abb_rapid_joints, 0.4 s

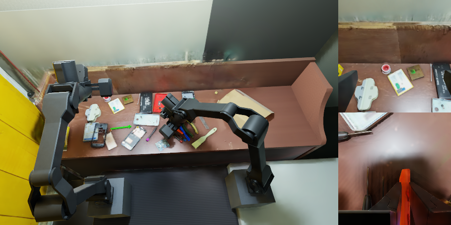R joints 46 117 76 -31 0 0, 303 7 14, 22 24 -95, 72 -70 -1, 6. L joints 0 69 74 -43 -1 1, 352 314 295, 78 1 -62, 0 -100 -2, 86. Camera -138 41 854, 52 -2 -85, -7 -100 -2
T_ROB_R: MoveAbsJ [46.4,116.7,75.9,-30.6,-0.2,0.4], vmax, fine, tool0;
T_ROB_R: g_MoveTo 5.7;
T_ROB_L: MoveAbsJ [0.4,68.8,73.7,-43.1,-0.6,1.0], vmax, fine, tool0;
T_ROB_L: g_MoveTo 86.0;

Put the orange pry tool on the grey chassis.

T_ROB_R: MoveAbsJ [46.0,115.5,76.8,-32.8,-0.3,0.1], vmax, fine, tool0;
T_ROB_R: g_MoveTo 0.0;
